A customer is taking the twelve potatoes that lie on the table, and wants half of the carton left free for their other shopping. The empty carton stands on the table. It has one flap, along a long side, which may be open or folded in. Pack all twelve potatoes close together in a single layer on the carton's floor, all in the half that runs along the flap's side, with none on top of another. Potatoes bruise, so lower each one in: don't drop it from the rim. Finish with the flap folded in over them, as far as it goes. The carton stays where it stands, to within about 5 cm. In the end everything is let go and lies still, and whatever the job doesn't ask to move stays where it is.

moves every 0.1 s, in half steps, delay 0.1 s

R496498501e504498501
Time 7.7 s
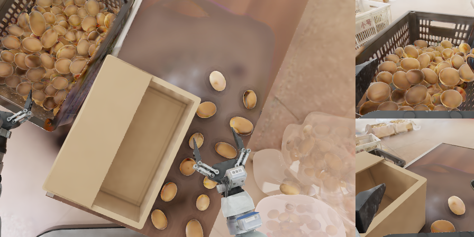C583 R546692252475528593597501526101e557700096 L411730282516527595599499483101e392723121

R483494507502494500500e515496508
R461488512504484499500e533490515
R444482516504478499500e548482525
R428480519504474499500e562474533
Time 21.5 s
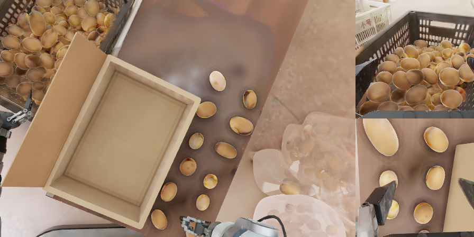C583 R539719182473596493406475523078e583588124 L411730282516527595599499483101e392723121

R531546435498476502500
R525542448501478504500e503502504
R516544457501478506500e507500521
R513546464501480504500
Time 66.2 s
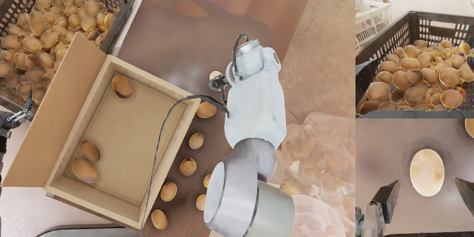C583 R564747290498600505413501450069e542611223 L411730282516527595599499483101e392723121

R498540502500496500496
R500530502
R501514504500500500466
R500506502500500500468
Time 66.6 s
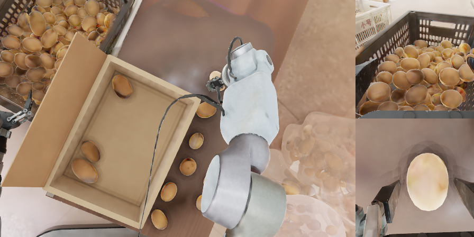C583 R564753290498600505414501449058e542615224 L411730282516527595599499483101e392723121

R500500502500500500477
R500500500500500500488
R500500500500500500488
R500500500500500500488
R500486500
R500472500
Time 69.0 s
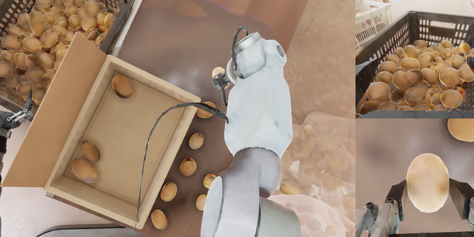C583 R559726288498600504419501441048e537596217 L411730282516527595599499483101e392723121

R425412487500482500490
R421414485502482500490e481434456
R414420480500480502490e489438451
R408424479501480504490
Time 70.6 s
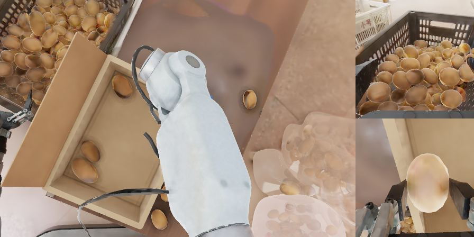C583 R510704272497600503446501416048e529574200 L411730282516527595599499483101e392723121

R458528488500490502490e508514515
R452540493500490500490e507522523
R437554483498486500490
R458534488498492500490
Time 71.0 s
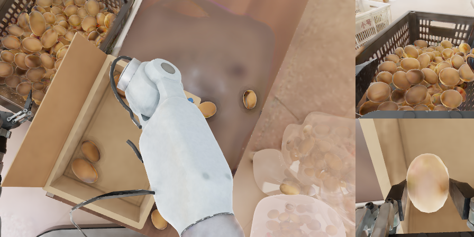C583 R502712270497600503452502412048e528576203 L411730282516527595599499483101e392723121

R460534492498492502490
R455544497500490502490e504530530
R442556492500486502490e502540538
R461536494498492502490
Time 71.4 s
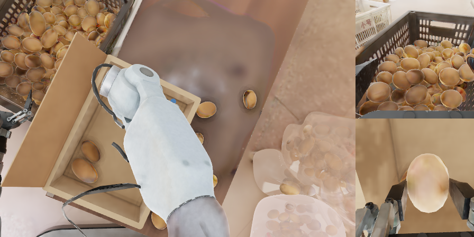C583 R494720269496600503458501409048e526581208 L411730282516527595599499483101e392723121

R465538495498492502490
R462548502500490500490
R451564495500488500490e494550539
R467540499500492502490e512538527
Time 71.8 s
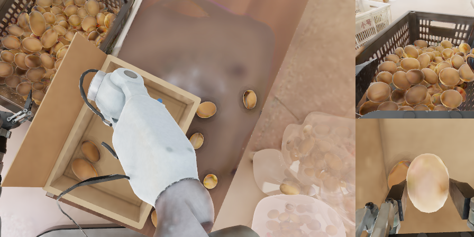C583 R487729268497600502464501407048e524587214 L411730282516527595599499483101e392723121

R474542500498494502490
R477554506500492502490
R472564500500490502490
R480546501500494500490e508544525
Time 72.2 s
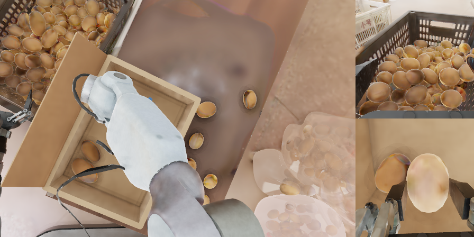C583 R483739268495600502469500405048e524595219 L411730282516527595599499483101e392723121

R484534504e515540520
R484532504
R488530502
R490524501
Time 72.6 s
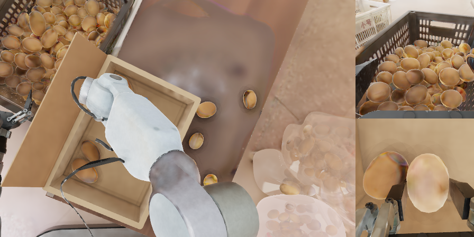C583 R482746268496600501470500405048e525602223 L411730282516527595599499483101e392723121

R488518504
R490512503e515520508
R490510503e517520508
R490512501
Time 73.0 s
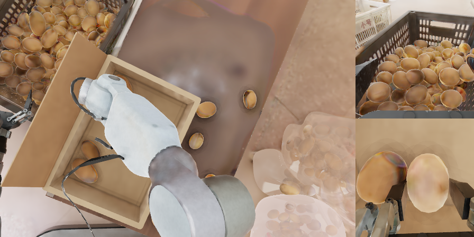C583 R481748269496600502470500405048e525605224 L411730282516527595599499483101e392723121

R490514503
R492514503
R494508503500500502514
R494504503500500502509
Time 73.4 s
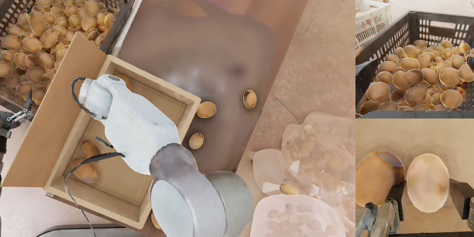C583 R480751269496600501470500405049e526607225 L411730282516527595599499483101e392723121

R496502503500500502507
R496502503
hold
hold
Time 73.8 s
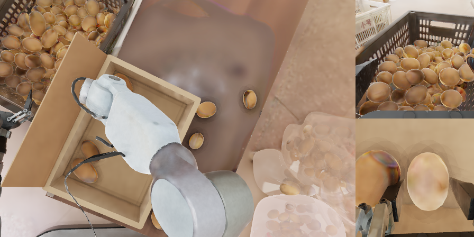C583 R480751269495600501470500405056e526607225 L411730282516527595599499483101e392723121

hold
R498486502
R500472500
R502444498
R503426493498504500500
R513410478496512503500
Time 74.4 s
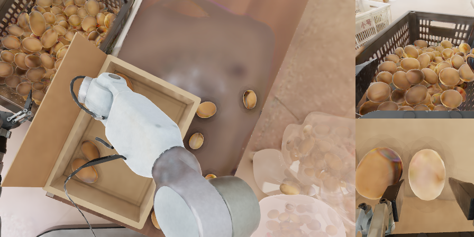C583 R480742269495600501469499405056e528601221 L411730282516527595599499483101e392723121

R524404458492516503500
R541414433490516503500e531416439
R545426421490516503500e524414430
R558436413490516501500
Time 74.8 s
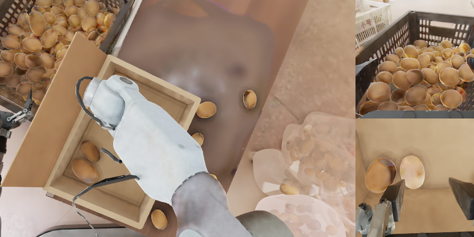C583 R486725258492600496458493409056e535587211 L411730282516527595599499483101e392723121

R557438411492516501500
R549450420492514501500e511434428
R538460432492510501500e488438435
R542462439494510499500
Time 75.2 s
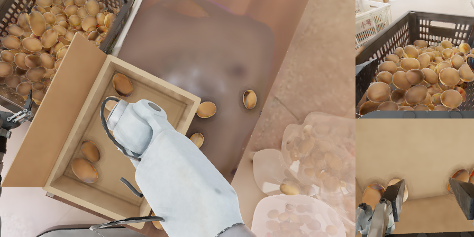C583 R495715243489599492450487414056e540575198 L411730282516527595599499483101e392723121

R527476462496508499500
R524478458496508501500e490468459
R531474447494508501500e486462447
R542466439494510499500
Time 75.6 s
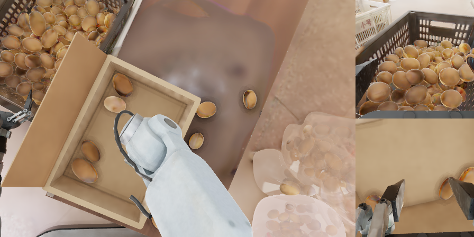C583 R501709234488599489445485418056e539569189 L411730282516527595599499483101e392723121

R526478460496508499500
R524482456496508501505e492476459
R530480443494510501505e488472447
R539474436492512499500
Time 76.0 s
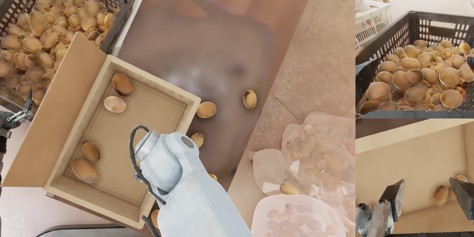C583 R506705225488598487441482421060e539564180 L411730282516527595599499483101e392723121

R524484458494508499500
R526494456496508501500
R532498441494512501500e492484461
R538498428490514499500e487482455
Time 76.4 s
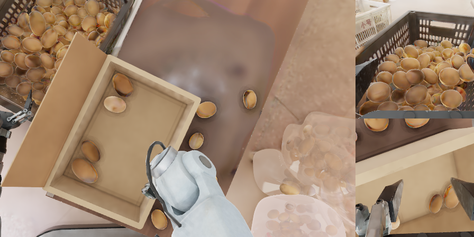C583 R512703215486598484436479426061e540561172 L411730282516527595599499483101e392723121

R523498454494510499500
R520514457494510501507
R522528446492512501507
R526536431490514499505e500500502
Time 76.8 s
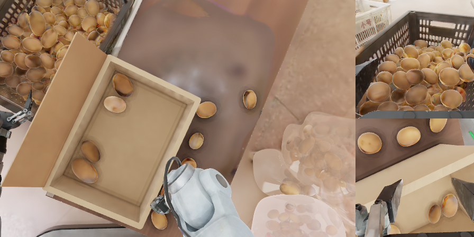C583 R517705206485597481431476432066e539559167 L411730282516527595599499483101e392723121

R515522453492510499500e490498503
R512530456492510499500
R509544454492512499500
R509556440490514499500
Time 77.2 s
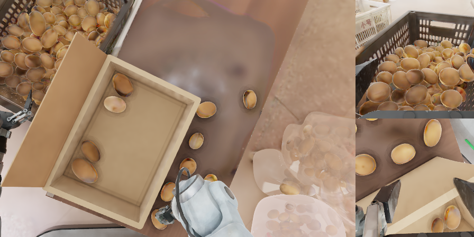C583 R520712197484596478426474439067e540560170 L411730282516527595599499483101e392723121

R504536459494508499500
R498538460494508499500
R496550458493512497500
R496560444490514498500
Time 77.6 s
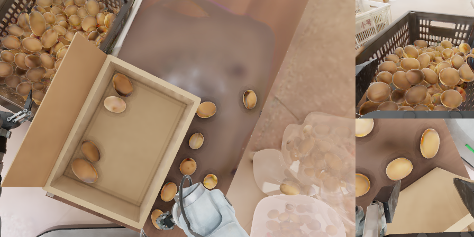C583 R520721190484596476421473445067e542563177 L411730282516527595599499483101e392723121

R496538460492508499500e522526537
R495538464493508497500e524530539
R492546471495510497500
R488548463493508497500
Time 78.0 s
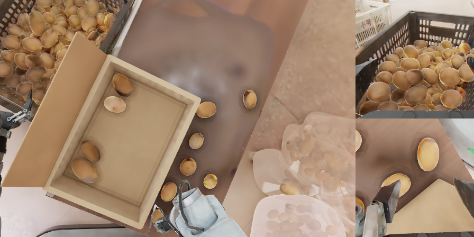C583 R520730184484595474417473452067e545569186 L411730282516527595599499483101e392723121

R491538469493508497500
R492526475496506499500
R493522483498504498500
R494520487498504498500
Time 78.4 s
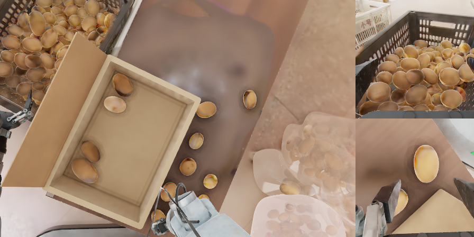C583 R518736180485595473414474456067e546575194 L411730282516527595599499483101e392723121

R494518489e511522521
R497516490498504498500e511518517
R495514493
R497514492
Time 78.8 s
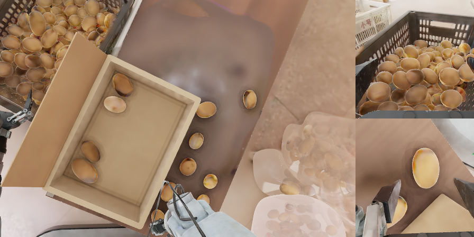C583 R518739179485595472413474458067e547579198 L411730282516527595599499483101e392723121

R497514494500504498500
R497510494
R497504496
hold
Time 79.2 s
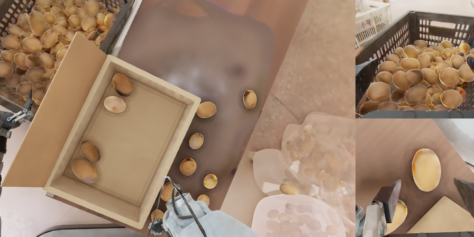C583 R517741178486595472412475459067e548581201 L411730282516527595599499483101e392723121

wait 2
R497516492500496502500
R494534489501492506500
R491542483499494506500
R494544485
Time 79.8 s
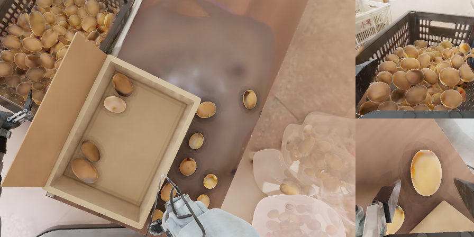C583 R516747177484595472414473456067e549586205 L411730282516527595599499483101e392723121

R494534489500498500494
R495524491500498500494
R497512496500500500465
R500506500500500500468
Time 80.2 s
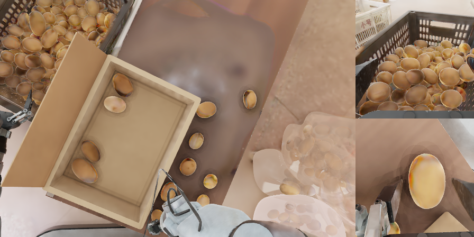C583 R516752174484595472415473456054e549592210 L411730282516527595599499483101e392723121

R500502502500500500477
R500500502500500500488
R500500502500500500488
R500500502500500502488
R500486502
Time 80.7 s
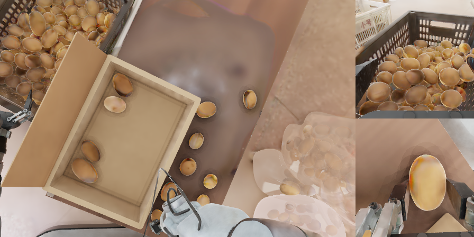C583 R516752175484595472415472456043e549592209 L411730282516527595599499483101e392723121

R500472502
R502448498
R501430496
R500452498
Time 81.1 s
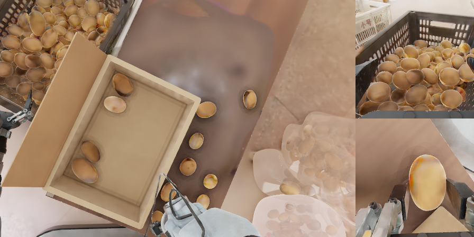C583 R515743175483594472415472456043e549586204 L411730282516527595599499483101e392723121

R500482500
R501496496
R501498496
R501498496
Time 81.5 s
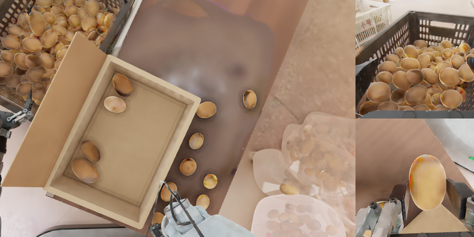C583 R515741175483595473415472455043e549581200 L411730282516527595599499483101e392723121

R501498496
hold
hold
hold
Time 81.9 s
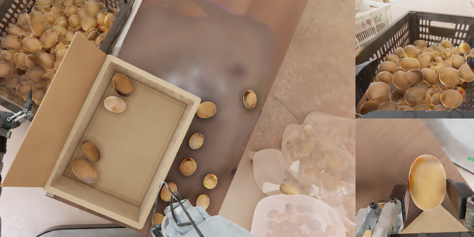C583 R516741175483595472415472456043e548579198 L411730282516527595599499483101e392723121

hold
R500480502498496502490
R502458502497492505490
R508434515499488506490
R511420523499486506490
R516408542503482508490
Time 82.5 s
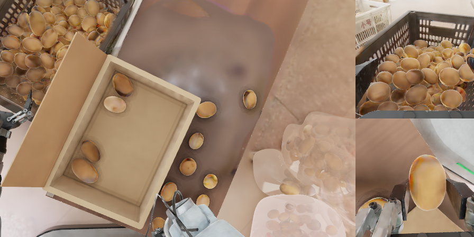C583 R516728175482592467420466450043e547571186 L411730282516527595599499483101e392723121

R520400554505480509490
R512398567509480509490
R501402573511480508490e459458415
R476418584515478508490e446468451
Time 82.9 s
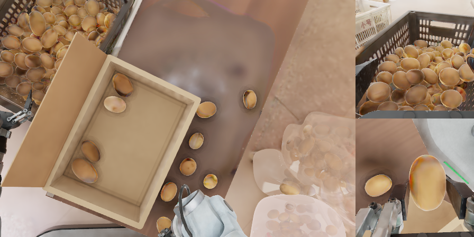C583 R518708184480592466431462438043e545561169 L411730282516527595599499483101e392723121

R461434591515478506490
R450462582513480504490
R452486572510484502490
R451498562508484501490
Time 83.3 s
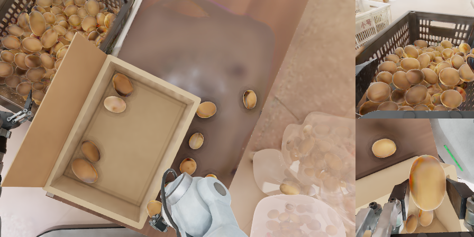C583 R509700199481594471441465427043e537558166 L411730282516527595599499483101e392723121

R468500541506490501490
R465508540504490501490
R458516547506490501490
R448520558507486503490e494520557
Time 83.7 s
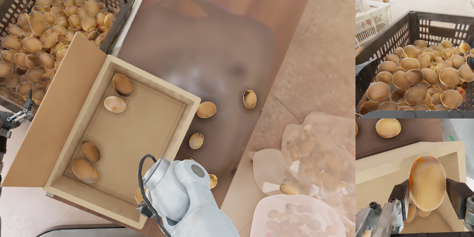C583 R502701208483595473447468422043e534560173 L411730282516527595599499483101e392723121

R465512540505490503490e510518539
R467518537504492501490
R462528544506490501490
R453534551507488503490
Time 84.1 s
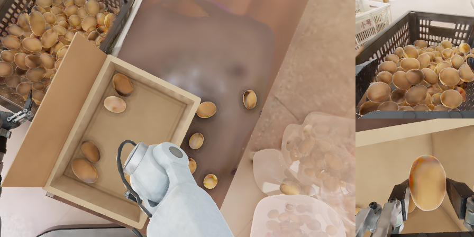C583 R495705216484596475453470417043e533563182 L411730282516527595599499483101e392723121

R469522535504492501490e508524543
R469526535504492501490e513528545
R460534544507490503490
R455542551507488503490
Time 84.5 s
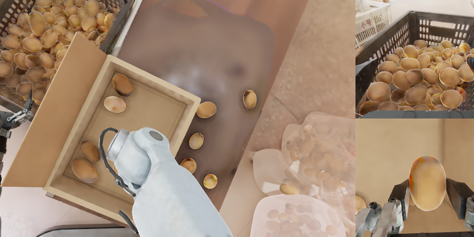C583 R489711223485596477458473413043e532568192 L411730282516527595599499483101e392723121

R470526533504492501490
R470528533504492501490e506534542
R464536542506488501490e506544552
R452544548507488503490
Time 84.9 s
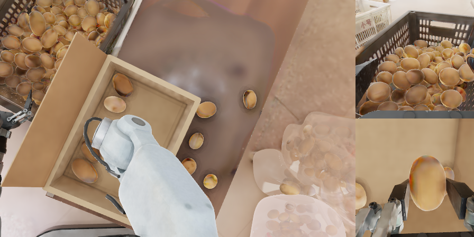C583 R483718231486597480464476410043e529574200 L411730282516527595599499483101e392723121

R469528533504492501490
R470532531504492501490
R465544538506490501490e497548545
R460554540506486501490e498560553
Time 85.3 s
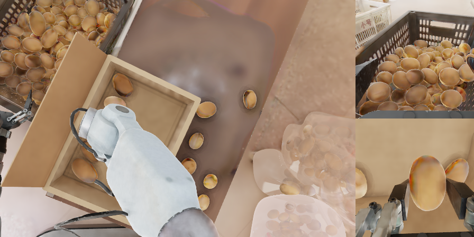C583 R477726237488598482470479407043e526581208 L411730282516527595599499483101e392723121

R469534525503492504490
R474540518502494502490
R476554518506492501490
R476562514504490501490e500558538
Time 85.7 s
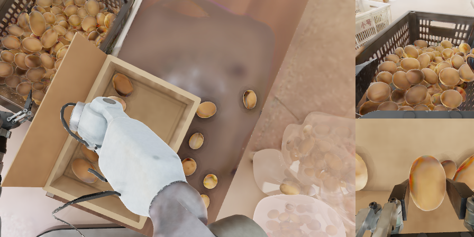C583 R472735242488598484476482405043e525590216 L411730282516527595599499483101e392723121

R481544509502492502490e513550530
R483536507
R487532506
R488532504
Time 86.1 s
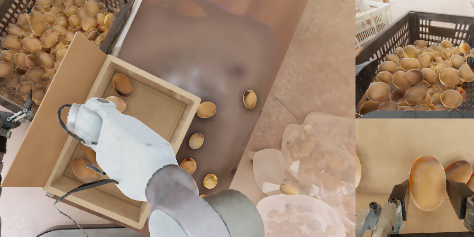C583 R470743242488598484479482404043e525598221 L411730282516527595599499483101e392723121

R491526505e513532516
R492520503e518532513
R492512503
R492510503
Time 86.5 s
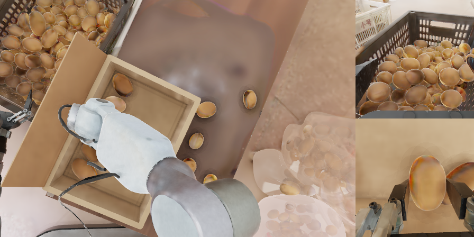C583 R469747242488598484480482404043e526603223 L411730282516527595599499483101e392723121

R495512507
R495514505
R494514503
R495510505502500500514e511518506
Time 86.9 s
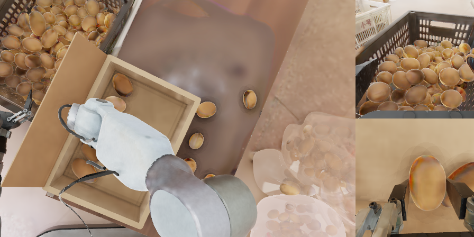C583 R468749243488598484479482404043e526605224 L411730282516527595599499483101e392723121

R497506505502500500509e513516504
R494502503500500502507
R496500503
hold
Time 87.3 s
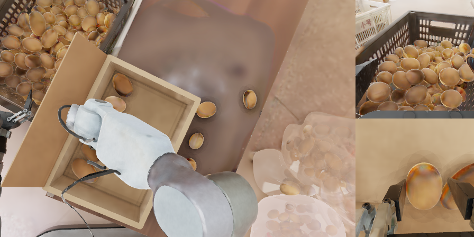C583 R468750243489598485480483404052e527607225 L411730282516527595599499483101e392723121

R496500503
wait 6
R500486502
R502470502
R505442505
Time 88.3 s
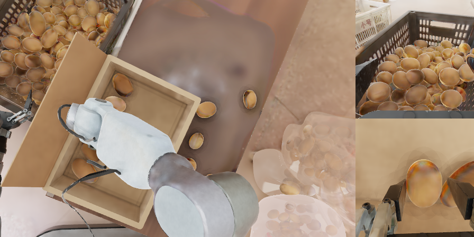C583 R468748244488598485480483404052e528604223 L411730282516527595599499483101e392723121

R509424505502498500500
R533410515504494501500
R560406519505492503500
R585416530507492503500e540428442
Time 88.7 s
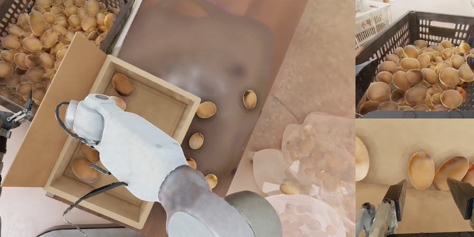C583 R473731246487598486484484403052e533594217 L411730282516527595599499483101e392723121

R595430530506492501500e536436442
R591448529504494499500
R574458523
R566464523502498500500
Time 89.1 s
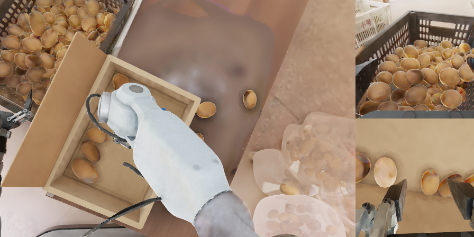C583 R490720251486598487489486402052e541585208 L411730282516527595599499483101e392723121

R547474517
R547474517504498499500
R555470518504494501500
R566466525504496501500
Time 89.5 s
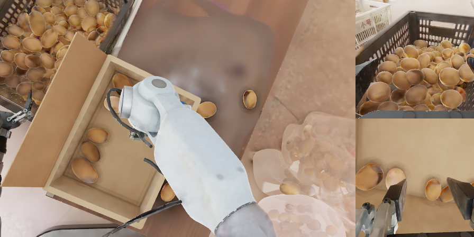C583 R500714254486598489493488401052e546583203 L411730282516527595599499483101e392723121

R547476519
R547478519502498500505
R558474520502494500505
R571468526504496499500e513488478
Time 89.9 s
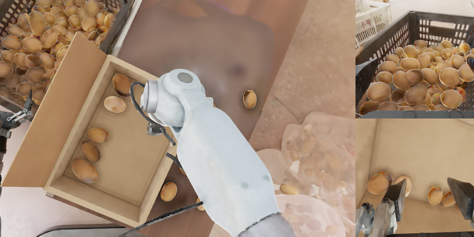C583 R510709258486598489496489401055e550581199 L411730282516527595599499483101e392723121

R549478519e504488485
R551482519502498500506
R560482519502494502506
R573478528504496501505
